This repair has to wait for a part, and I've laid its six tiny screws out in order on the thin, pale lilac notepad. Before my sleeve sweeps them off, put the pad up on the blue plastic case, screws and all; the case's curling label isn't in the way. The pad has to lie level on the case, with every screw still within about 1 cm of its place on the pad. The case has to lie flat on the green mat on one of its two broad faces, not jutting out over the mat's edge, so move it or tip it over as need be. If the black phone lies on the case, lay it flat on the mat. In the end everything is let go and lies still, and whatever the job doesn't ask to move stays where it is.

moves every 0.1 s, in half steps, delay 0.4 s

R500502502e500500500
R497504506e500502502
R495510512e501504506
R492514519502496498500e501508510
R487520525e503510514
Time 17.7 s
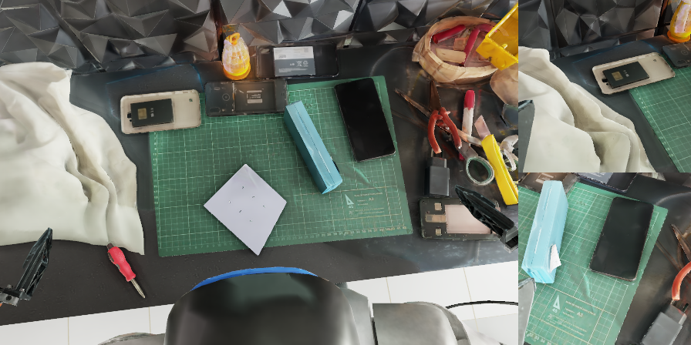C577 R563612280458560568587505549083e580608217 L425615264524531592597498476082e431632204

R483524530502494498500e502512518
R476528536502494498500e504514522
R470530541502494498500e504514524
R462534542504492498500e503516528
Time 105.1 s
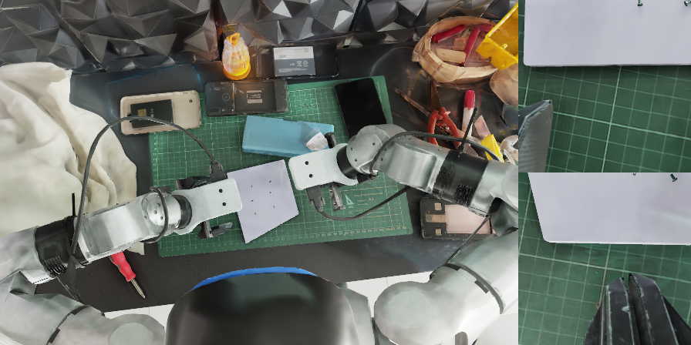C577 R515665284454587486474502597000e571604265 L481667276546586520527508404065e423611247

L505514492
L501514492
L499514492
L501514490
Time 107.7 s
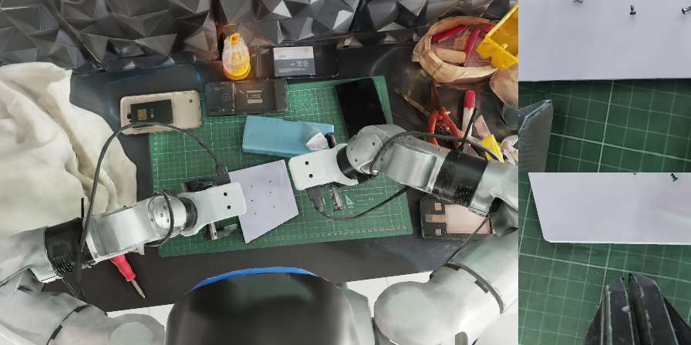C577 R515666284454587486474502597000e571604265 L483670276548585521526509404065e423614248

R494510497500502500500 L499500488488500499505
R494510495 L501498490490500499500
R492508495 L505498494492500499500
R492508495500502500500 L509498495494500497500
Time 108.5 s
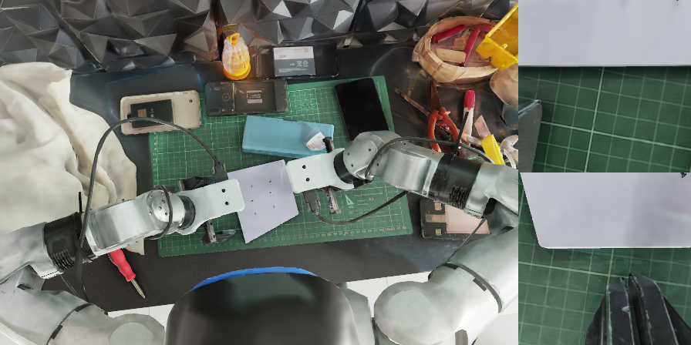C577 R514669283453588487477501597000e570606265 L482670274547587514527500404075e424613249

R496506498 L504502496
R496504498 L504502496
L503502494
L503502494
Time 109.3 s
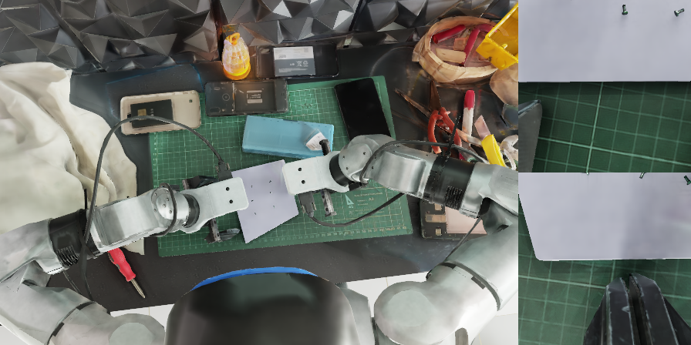C577 R513670283453588488477501597000e570607266 L484671275548587513527500404075e425614250

L500502496
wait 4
R498500498 L502502498
R496500498 L504502498
R494500497 L506502501
R492500497 L506502501
R492500495498500502500 L506502501
R494500495 L504502502
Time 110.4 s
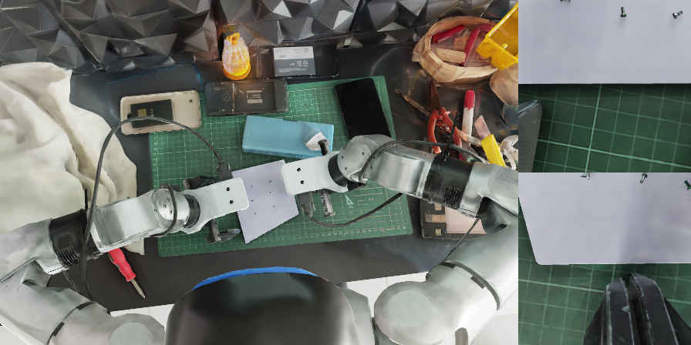C577 R513670282453588488477501597000e569607266 L484671275548587513527500404075e425615250

R495500493498498504500 L502502502500500500500
R493500493 L504502502
R491500493 L506500503500500496500
R489498491497496506500 L508500503
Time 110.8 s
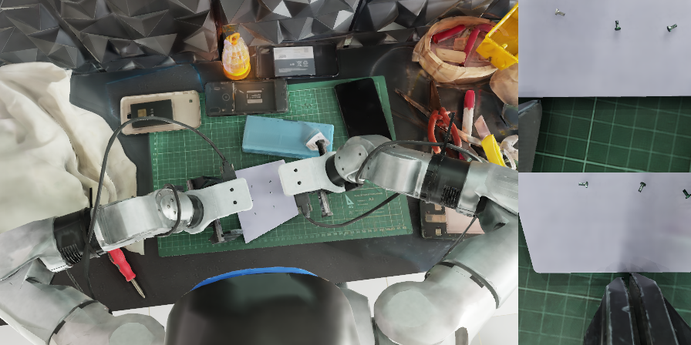C577 R512670282453588488477501597000e569607267 L486671274549586513527499404075e425615251

R485498488497496506500 L510498503502502496500
R483498488497496506500 L510498503
R483496488497494508500 L512496505503502494500
R481496486497494508500 L512496503503502494500
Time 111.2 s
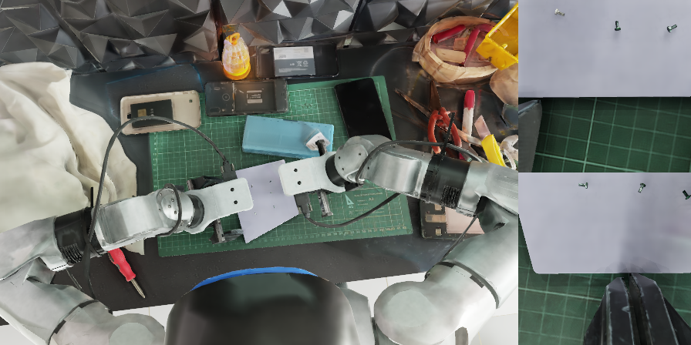C577 R512670282453588488477501597000e569608267 L486671274548587513527499404075e426615251

R481496486497494508500 L512496505503502494500
R481496486497494508500 L512496503
R481496486497494508500 L512496505
R481496486497494508500 L512496503
R481496486497494508500 L512496503
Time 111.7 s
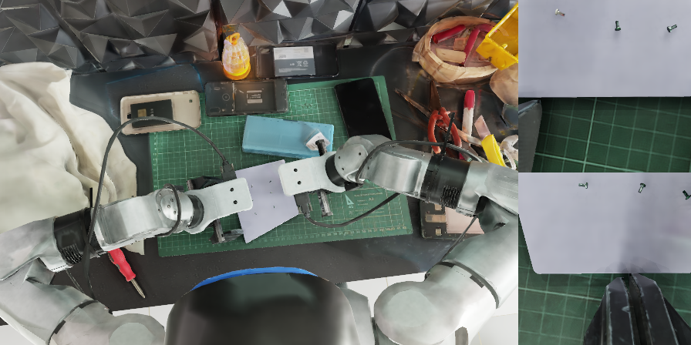C577 R512670282453588488476501597000e569608267 L486670274549586513527499404075e425615251

R481496486497494508500 L512496503
R481496486497494508500 L512496503
R481496486497494508500 L512496503
R481496486497494508500 L512496503
R481496486497494508500 L512496505
R481496486497494508500 L512496505
R481496486497494508500 L512496503
R481496486497494508500 L512496503
R481496486497496508500 L512496503
R481496486495496508500 L514496503
R481496486495494508500 L514496503
R479496486497494508500 L516496504
R479496486497496508500 L518494506
R479494488497496508500 L518492504
R477492488497496508500 L520490504501502494500
R479488486497494508500 L520486504503502494500
R477486486497494508500 L518484504503502494500
R477482486497494510500 L518480504503502492500
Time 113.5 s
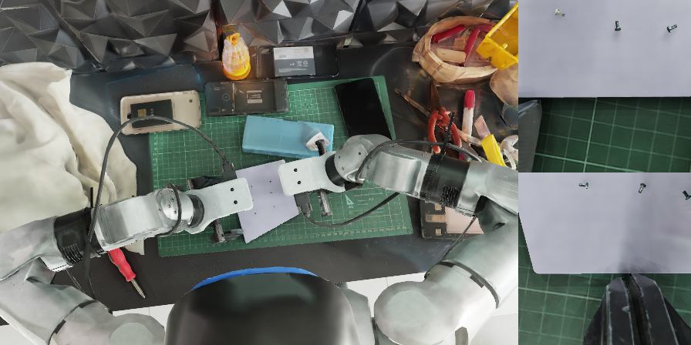C577 R512670282453588488476501597000e569608267 L486671275548587513527499404075e426615251

R479480488497494510500 L518478506503502492500
R477478488497492510500 L519476508505504490500
R479478492499494510500 L521476510507504491500
R479480494501494510500 L523476512509504491500
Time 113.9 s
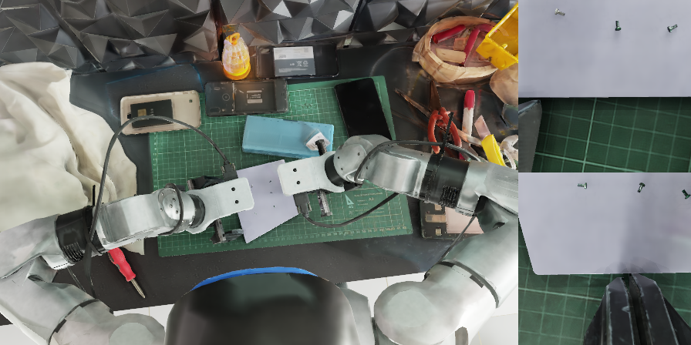C577 R512670282454588488477501597000e569608267 L486670274547587513528499404075e426616251

R478480496501494510500 L523478514509504491500
R478482498501494510500 L523478516509502491500
R478482498501494510500 L521478516509502491500
R480484498501496510500 L523478516509502489500
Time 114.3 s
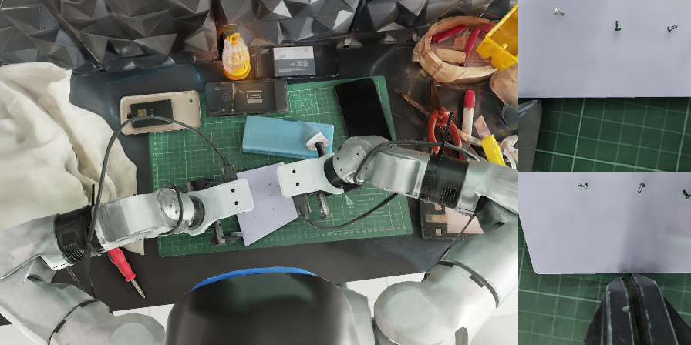C577 R511670281454588486477503597000e569607267 L486670273547588510527497404075e426615252

R484488496501496508500 L523480514509502489500
R484490494499496508500 L521482512507502491500
R485492492499494508500 L519484512507502491500
R485492492499494508500 L519484510507504491500
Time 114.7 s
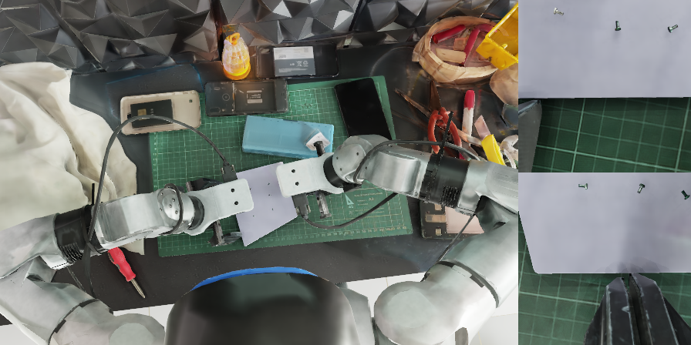C577 R511669281454588486476503597000e569607267 L485670273546588511527497404075e426615252

R485492492499494506500 L519484510507504491500
R487494493499496506500 L521484510507504491500
R487494493499496506500 L521484510507502491500
R487494493499496506500 L521484510507502491500
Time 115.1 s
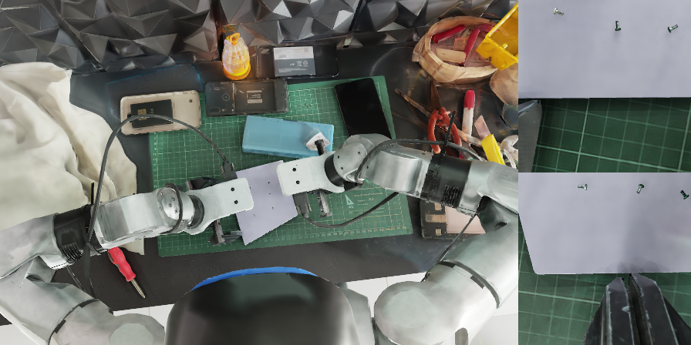C577 R511668282453587487477502597000e569607267 L485670274546588511528498404075e426615252

R487494493499496506500 L521484510507502491500
R487494493499496506500 L521484510507504491500
R487494493499496506500 L521484508507504491500
R487494491497496506500 L521482508507504491500
R487494491497494506500 L521482510507504491500
R487492493499496506500 L521478510507504491500
R487490493499496506500 L521476510507504491500
R487488493499496506500 L521472510507502491500
R487486491497494506500 L519470508505502490500
R487482491498494504500 L521468508505502490500
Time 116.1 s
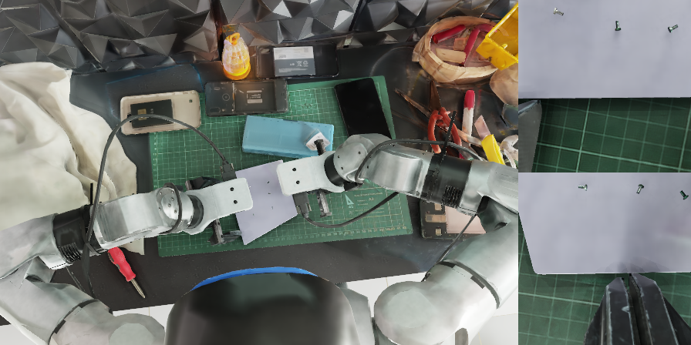C577 R511668282453587487477502597000e569607267 L485670274546588511528498404075e426615252

R487478491498494504500 L519466508507502491500
R489476491498496504500 L519466508507504491500
R489476491497496506500 L519466508507504491500
R489476491497496506500 L519466508505502492500
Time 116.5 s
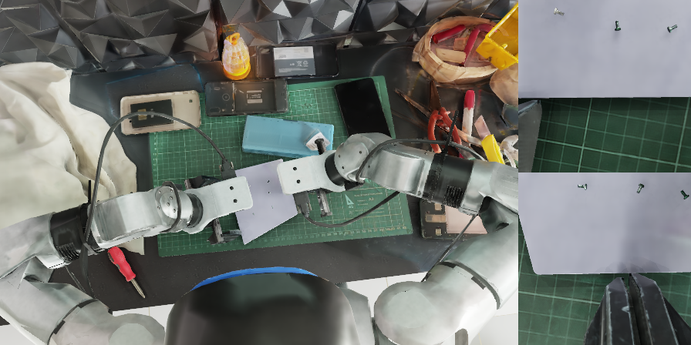C577 R511667282453587487477501597000e569606267 L485668274546588511528498404075e426614252

R487476491497496506500 L520466506505502492500
R487476491500496504500 L519466508505502492500
R489476493500496504500 L519468508505502490500
R489480491500494504500 L517474508505502490500
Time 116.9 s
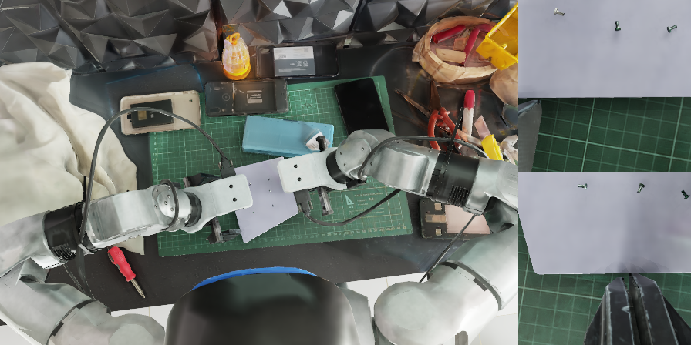C577 R511664282453587487477502597000e569604267 L485664274547588512527498404075e425612252

R487484491497494506500 L517476508505502490500
R487490491497494506500 L517480508505502492500
R487492493499496506500 L517482510505502492500
R488494495499496506500 L517484510507502491500
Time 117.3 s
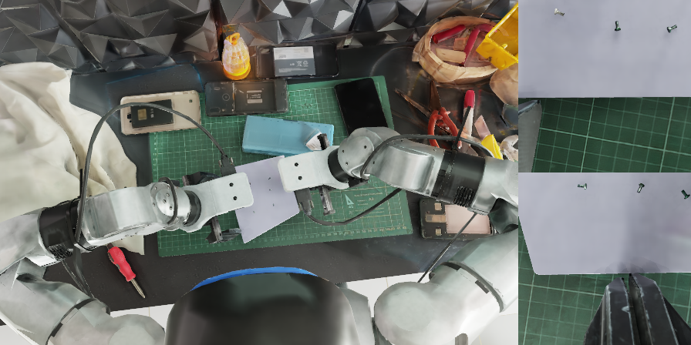C577 R511661282453587488477502597000e570602266 L485661274546588512527498404075e425610253

R488494495499496506500 L519486510507502491500
R488494495499496506500 L519486512507502491500
R488494495500496504500 L519486510505502492500
R488494495500496504500 L519486510505502492500
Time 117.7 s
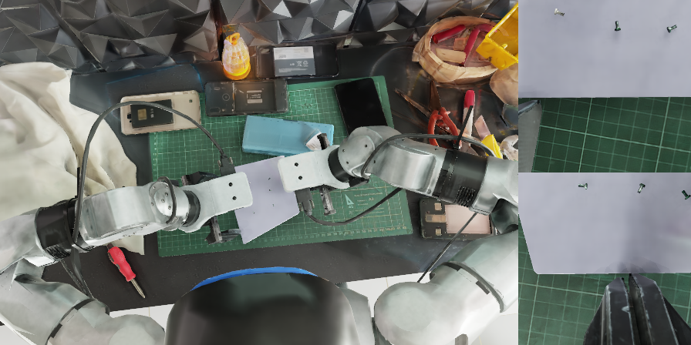C577 R511660282453587487477502597000e570602266 L485660274546588511527498404075e425609253

R488494495500496504500 L519486510505502490500
R489494493499496506500 L517486510505500490500
R489494493499496506500 L517486510505500490500
R488494495499496506500 L519486510505502490500
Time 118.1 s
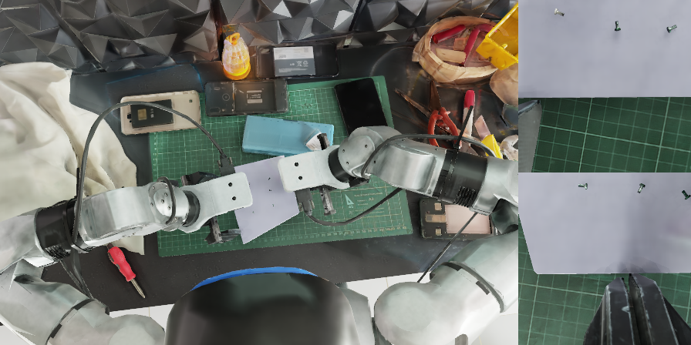C577 R511660282453587487477502597000e570602266 L485660274546588511527498404075e425609253

R486494495499496506500 L517488510505502490500
R487494493497496506500 L517488510505500490500
R488494495499496506500 L519488512505500490500
R488494497499496506500 L519488514505502492500
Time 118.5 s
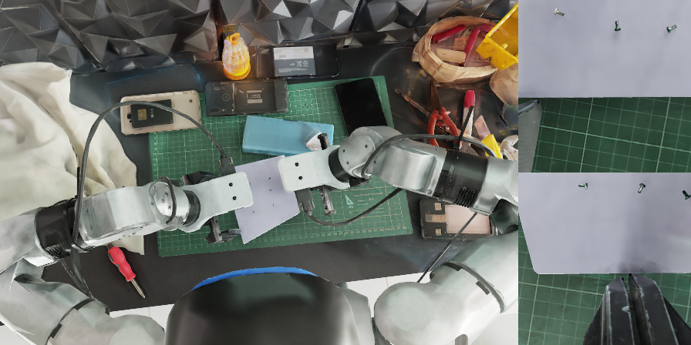C577 R511660282453587487477502597000e570602266 L485660274546588511527498404075e425609253

R488494501499494506500 L520488518507502493500
R487494505499494506500 L520488520507502491500
R489494511499494506500 L522488526507502491500
R488494515501494506500 L523486530507502491500
R490494519501494506500 L523486534507502493500
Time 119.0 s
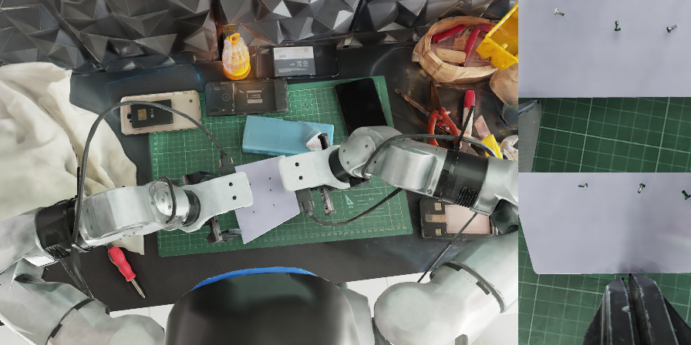C577 R511660282453587487477502597000e570602266 L485660274547588511527498404075e425609253

R488492521501494506500 L523486534507502493500
R488492521501494506500 L525486537507502493500
R488492523501494506500 L525486537507502491500
R488492523501494506500 L524484539507502491500
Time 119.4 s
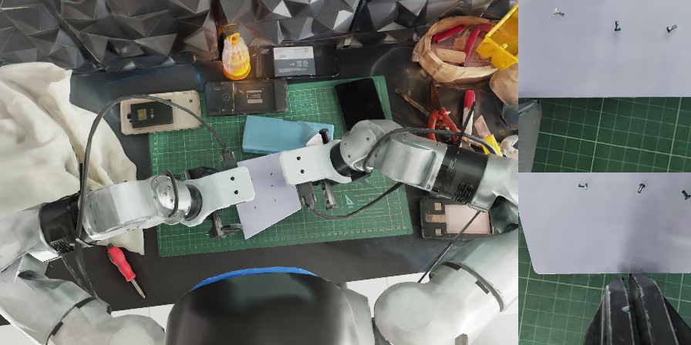C577 R512660284453587486477503597000e570602267 L486661276547588511527498404075e426610254

R488492523501494506500 L524484539507502491500
R490492523501494506500 L526484539507504491500
R488492523501494506500 L526484539507504491500
R488492523501494506500 L526482539509504491500
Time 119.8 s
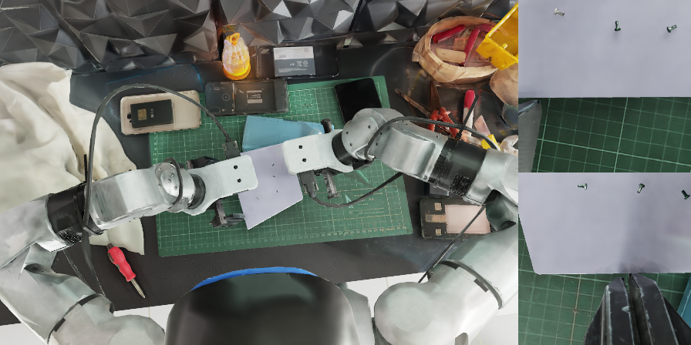C577 R513660288453587486477503597000e569603268 L487661280546588511527497404075e428610256

R488492523501494506500 L528482539509504491500
R487492525501494506500 L528482539509504491500
R487492525501494506500 L528482539509504491500
R487492525501494508500 L528480537509504491500
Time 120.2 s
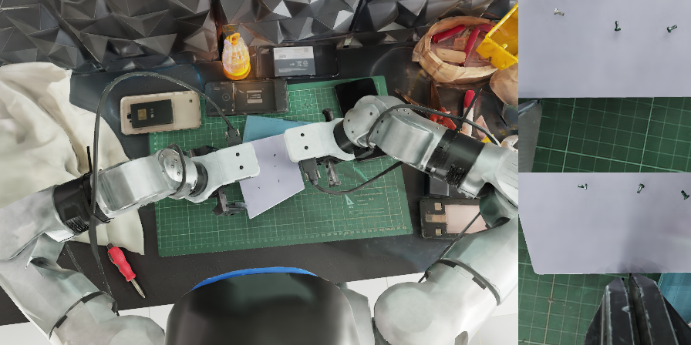C577 R513660293453587486477503597000e567603269 L488661284547588510527497404075e430610259

R488492523501494508500 L528480537509504491500
R485490525501494506500 L528480537509506491500
R485490525501494506500 L530480539509506491500
R484490517501494506500 L527480531509506491500
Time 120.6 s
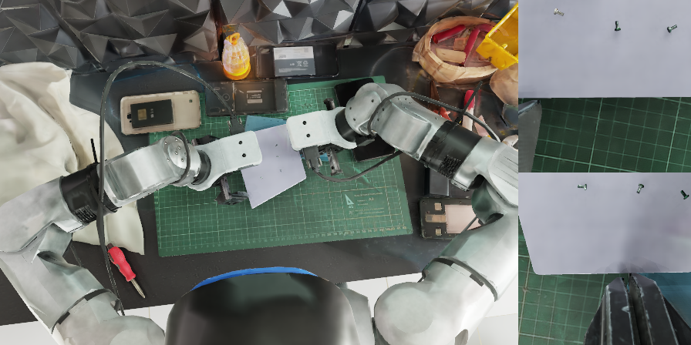C577 R514661297453587486477503597000e566604270 L488661289546588510528497404075e432610261

R484490515501494506500 L529480527509506491500
R484490515501494506500 L527478529509506491500
R484490517503496506500 L527478529509506491500
R484490515503496506500 L527478529509506491500
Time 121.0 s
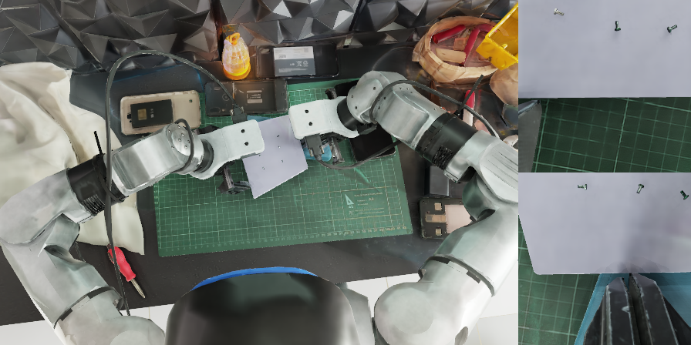C577 R515661301453587486477503597000e564605272 L489662293546588510528496404075e434610263

R483490514501496506500 L529476527511506491500
R483490514501494506500 L529476527511506491500
R481490510501494506500 L528476523511506491500
R483490508501494506500 L528478523509506491500
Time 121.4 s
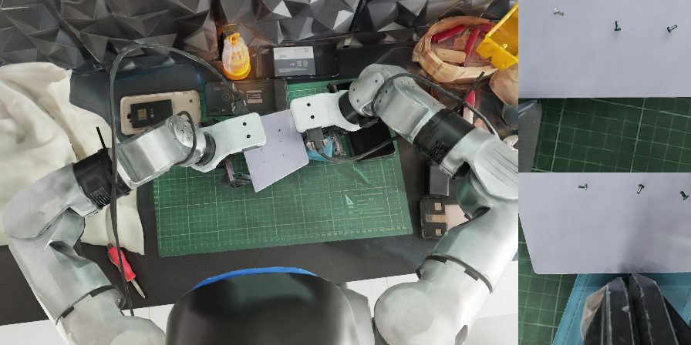C577 R516661304452587486477503597000e563606273 L490662295547588510528496404075e435610264

R481490508501494506500 L528478523509506491500
R481490510501494506500 L528478523511506491500
R481490510501494506500 L528476523511506491500
R481492508501494506500 L528478523511506491500
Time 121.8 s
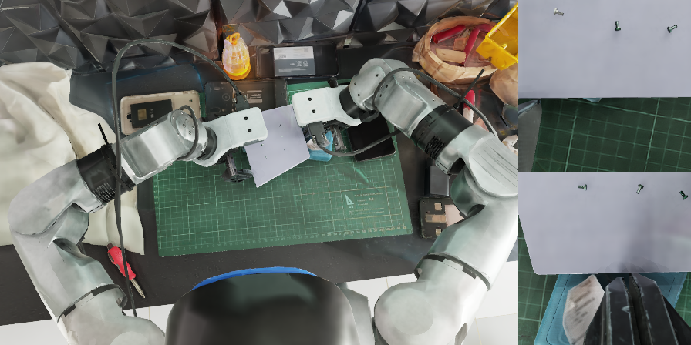C577 R516661306452587486477503597000e561607274 L490662297547588510528496404075e437610265

R481494508501496506500 L528480521509508491500
R479494506501496506500 L528480519509508493500
R480496504501494506500 L528482517509508493500
R480498502501494506500 L528484517511506491500
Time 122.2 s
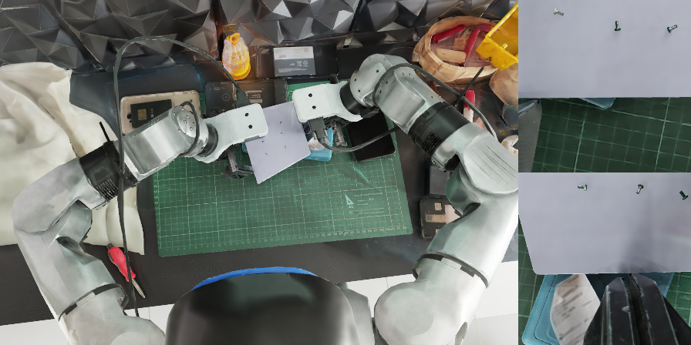C577 R516661308452587486476503597000e560607274 L491663299547588510529496404075e437610266

R480500500499494506500 L527486513509506491500
R480500498499494506500 L527486511509506491500
R478502496499494506500 L527488509509506493500
R479502494499494506500 L527488507507508493500
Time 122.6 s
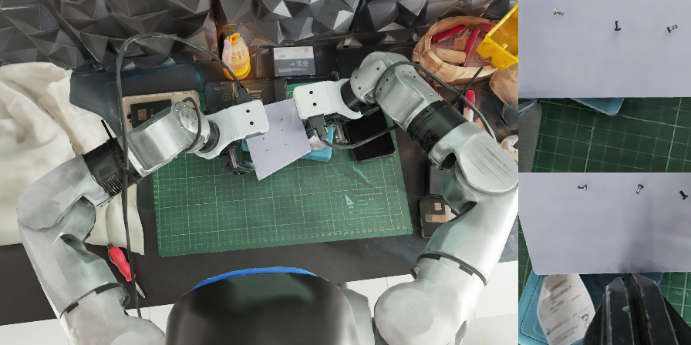C577 R517662309452587487477502597000e559608275 L491663301546588510528496404075e438611266

R479500494500496504500 L525488507507508493500
R479500494500496504500 L525488507507506491500
R479500494498496504500 L525486507507506491500
R479498494497494506500 L525486507507506491500
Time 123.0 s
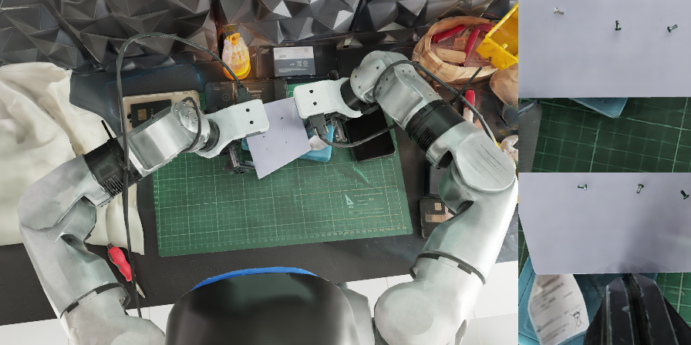C577 R517663310452587487476502597000e559608275 L491664301547588511528497404075e438611266

R479498494497494506500 L525484507507506493500
R479498494499496506500 L525484507507506493500
R479498494500496504500 L525484507507506493500
R479498492500496504500 L525484507507506493500
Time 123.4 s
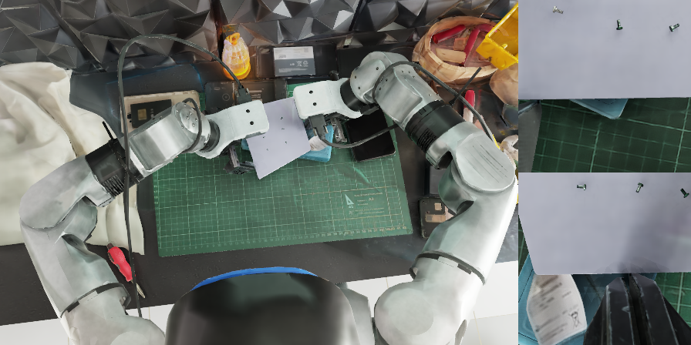C577 R517663310452587487476501597000e559609275 L491664301547588511528497404075e439611266

R479498492497496506500 L525484507507506493500
R479498492497494506500 L525484507507506493500
R479498494497494506500 L525484507507508493500
R479498494497494506500 L525484507507508493500
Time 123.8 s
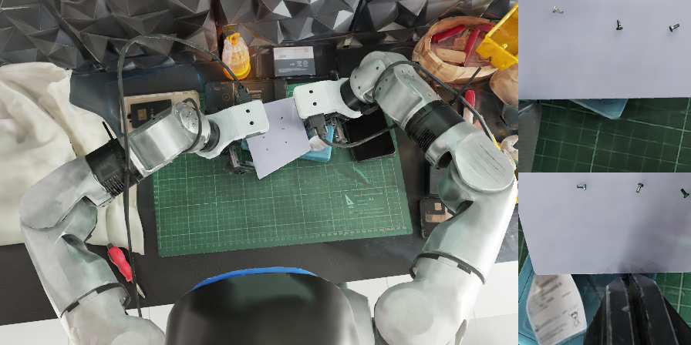C577 R517663310452587487476501597000e559609275 L491664301547588511528497404075e439611266

R479498494497496506500 L525484507507506493500
R479498492500496504500 L525482507507506493500
R479498492500496504500 L525482507507506493500
R480498494500496504500 L526484505507506493500
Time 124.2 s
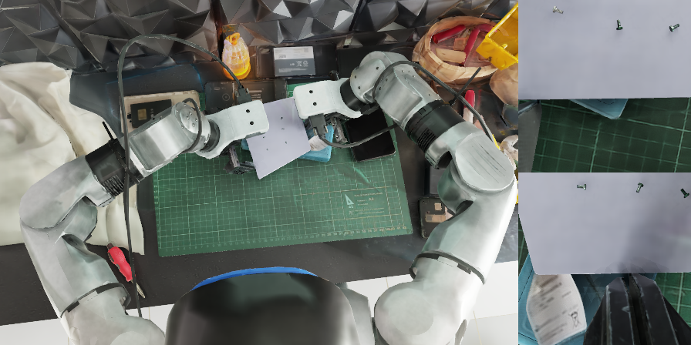C577 R517663310452587487476501597000e559609275 L491664301547588511528497404075e439611266

R480498494498496504500 L523484506507506493500
R484500494 L522486504507506493500
R486500495 L518488504505506494500
R488500497498498502500 L516490504505504494500
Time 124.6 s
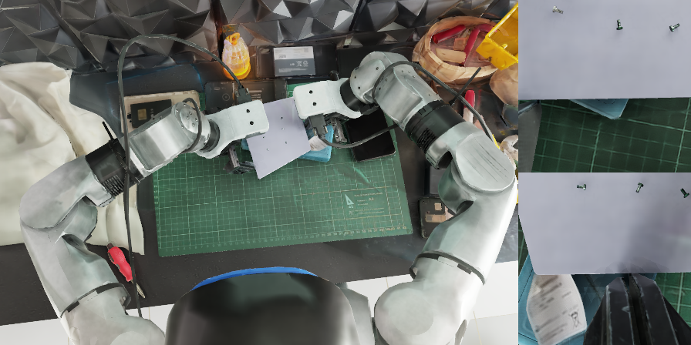C577 R517663310452587487476501597000e559609275 L491664301547588511528497404075e439611266

R490500497 L514492503505504494500
R492500497 L512492503506502497500
R494500497500500500500 L508494503504502496500
R496500500 L506496503
R498500498 L504496502502502498500
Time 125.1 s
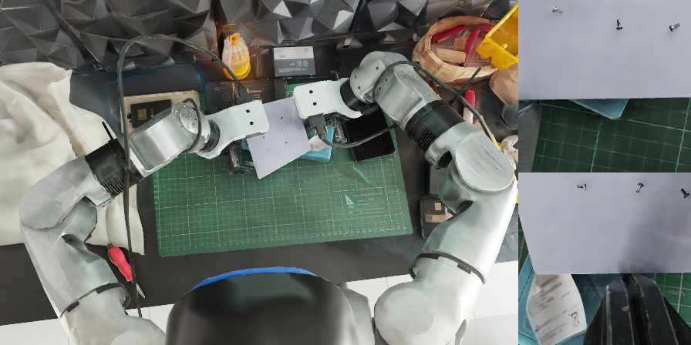C577 R517663310452587487476501597000e559609275 L491664301547588511528497404075e438611266

R502500500498502498500 L502496502
R502500500 L500498502
R504500502 L500498502502500500500
R508500503 L500498502
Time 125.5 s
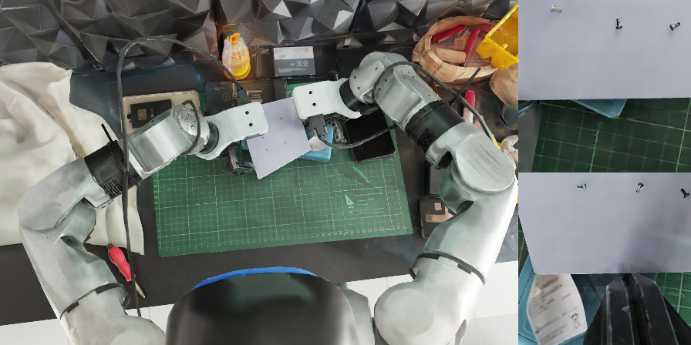C577 R517663310452587487476501597000e559609275 L491665301547587512528498404075e438612266

R510500505 L496496502
R512500505 L494496503
R515500508500506496500 L490494501
R519498510500506496500 L486494503
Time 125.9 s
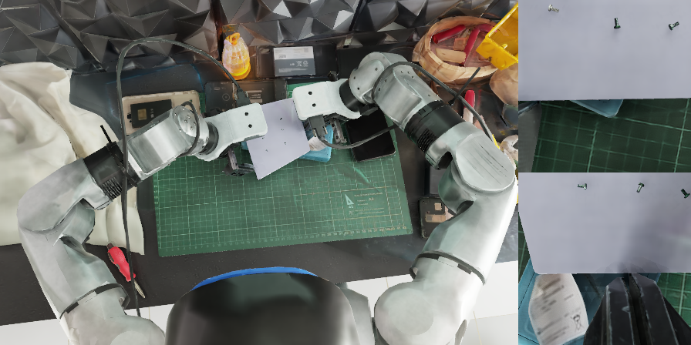C577 R516663309452587487475501597000e559609275 L491665301548587511528497404075e438612265

R527494513500506496500 L478488500
R537488514498508496500 L472486501
R541480516498508496500 L468480501
R542474518501510494500 L470474503502496504500
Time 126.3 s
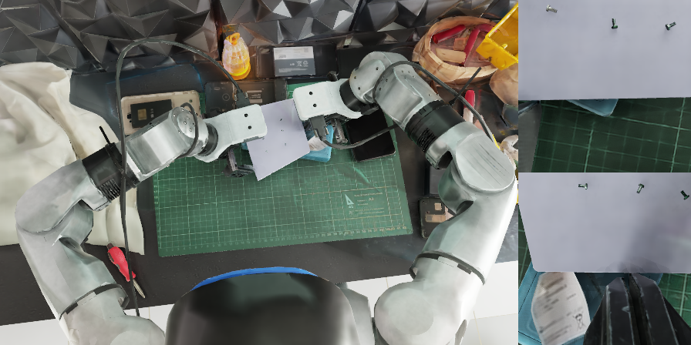C577 R516663309452586486474501597000e559609275 L491665300549587511527497404075e437612265

R538474518501508494500 L472470503502496504500
R537472516501510494540 L472468503502496504506
R533472513498508496540 L474468503502494502506
R533470513498510496540 L474466503502494502500
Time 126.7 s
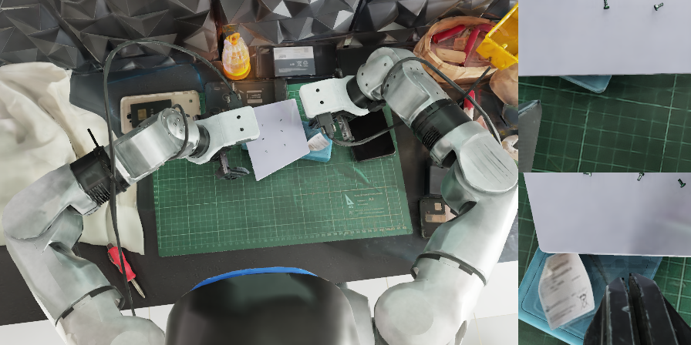C577 R519660310451586485473501596000e559608275 L488663299549586511526497403075e435610263

R529474511498508496540 L478472504
R529476511500510496538 L478474504
R529476511500510496523 L480474504
R525484511500510496507 L481480506502494504500
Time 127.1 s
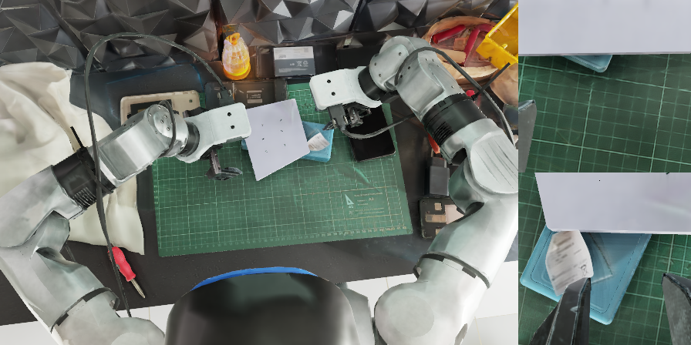C577 R522656311452586485473501596037e561605274 L485658298549586511525498403080e432607262

R519492510498508496500 L485488509500494504500
R517498508498508496500 L487494509500494504500
R515498508498508496500 L487496509502494502500
R515498508498510496500 L487498509502494502500
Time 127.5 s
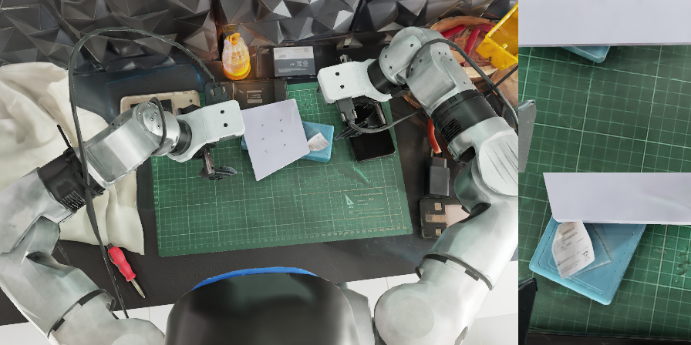C577 R524652311452586486473501596081e561604274 L483654297549586511525498403081e431605260

R515498508498510496500 L487496511502494502500
R513498507500508496500 L489498507
R512500505 L491500507
R508500503 L495498506
